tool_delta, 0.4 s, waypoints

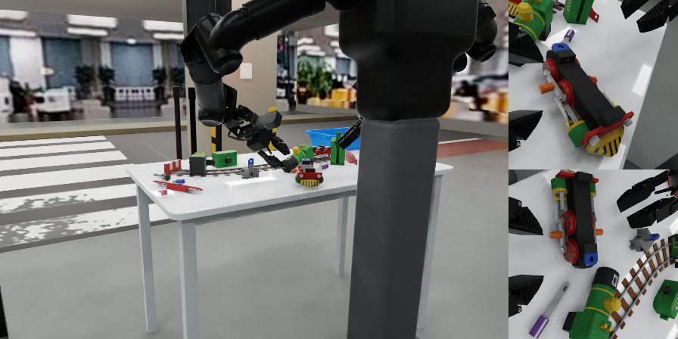R 308 218 1321, -69 72 9, 13 -1 99, 45. L 107 263 1262, 68 63 38, -27 69 -67, 51. Camera 344, 0 23 97, 100 0 0

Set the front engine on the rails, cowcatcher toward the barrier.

R519517464495501505501 L518486496484494519501
